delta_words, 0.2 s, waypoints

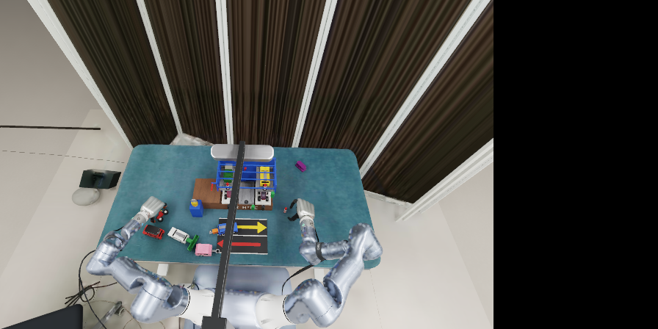R 211 1147 508, -72 67 20, 26 -1 97, 46, tips -24 92 114, -39 130 134, -34 77 77, -48 82 64, -65 80 58. L -457 1261 549, 0 100 0, 45 0 90, 75, tips -3 82 132, 10 145 148, 13 82 72, 32 78 72, 49 80 66. Camera 1273, 0 82 57, 100 0 0

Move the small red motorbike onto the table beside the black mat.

R right 0 tipaway 0 open 5t500500500i500500500 L down 1 near 2 cw 1 close 38t499509492i501487500
